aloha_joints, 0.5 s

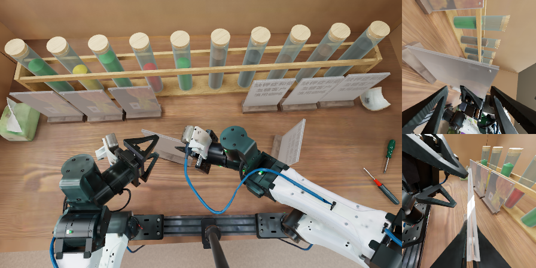R joints 48 75 35 16 -24 -9, 213 79 204, 28 89 -37, 95 -31 -1, 6. L joints 0 25 27 -32 39 -76, 204 147 232, 69 -62 -38, 36 -17 92, 72. Camera 62 27 786, 31 -1 -95, -2 -100 0
[-0.002, 0.437, 0.472, -0.554, 0.677, -1.335, 0.77, 0.842, 1.309, 0.612, 0.281, -0.412, -0.155, 0.07]

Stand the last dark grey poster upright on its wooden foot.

[-0.083, 0.533, 0.614, -0.683, 0.559, -1.292, 0.77, 0.985, 1.408, 0.458, 0.537, -0.074, -0.020, 0.00]
